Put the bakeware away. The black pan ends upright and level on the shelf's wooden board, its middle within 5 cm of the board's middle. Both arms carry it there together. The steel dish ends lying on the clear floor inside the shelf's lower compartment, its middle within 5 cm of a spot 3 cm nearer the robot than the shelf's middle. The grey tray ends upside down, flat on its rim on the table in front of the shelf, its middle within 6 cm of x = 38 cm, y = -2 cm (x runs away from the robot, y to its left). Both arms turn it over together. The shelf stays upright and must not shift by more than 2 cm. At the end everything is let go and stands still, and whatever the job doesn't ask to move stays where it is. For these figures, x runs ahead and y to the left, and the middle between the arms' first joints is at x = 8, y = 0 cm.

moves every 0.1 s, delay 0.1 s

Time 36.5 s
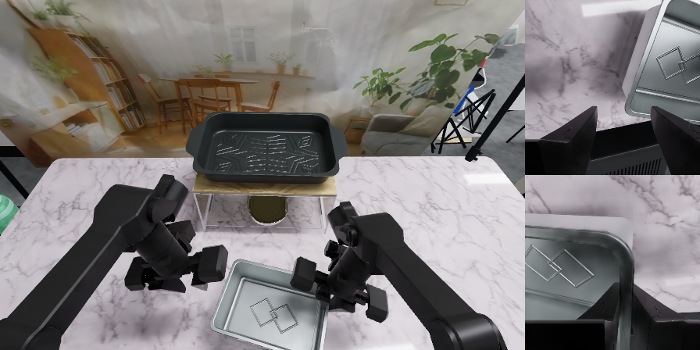C547 R531658300474595484594521473004 L467643303527596487596473500044

R487512505500479504496 L519520499488503500500
R492517503500486503496 L513522499488503501500
R496521502500493502496 L508521499489503501500
R498517501 L504518499491503500500
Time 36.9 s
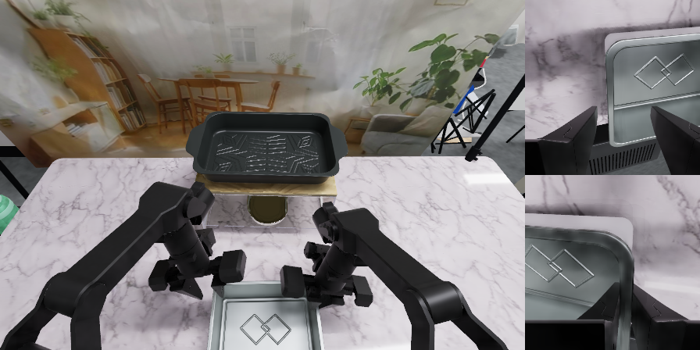C547 R527665302474594476597526498004 L474652302525592469597474500044

R499510500 L502516499492502500500
R500504501 L500511499494501500500
L500508499496501500500
L500504500
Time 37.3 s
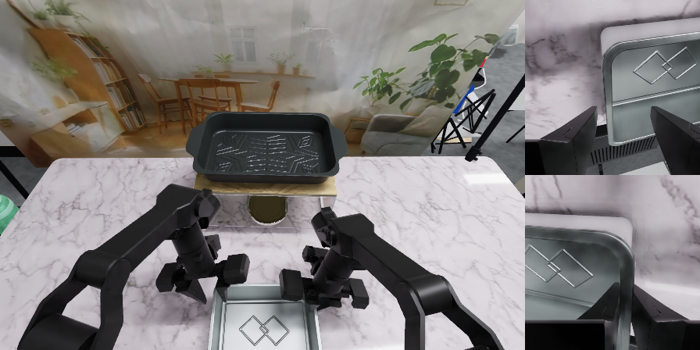C547 R526668302474594477596527499004 L474657302524589461596474501044

hold
hold
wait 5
R500500500500500499521 L500505499498500500500
R500500500500500500521 L500510499497500500500
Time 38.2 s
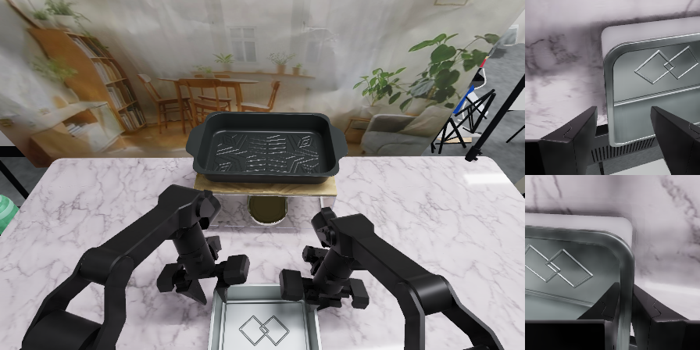C547 R526668302474594476596527499006 L474658302524588460596474501044

R500500499495498500518 L500517498494501500500
R500500499489496500500 L500520497493502500500
R500499499485495500500 L500518496493501500500
R500499499483495500500 L500515496495501500500
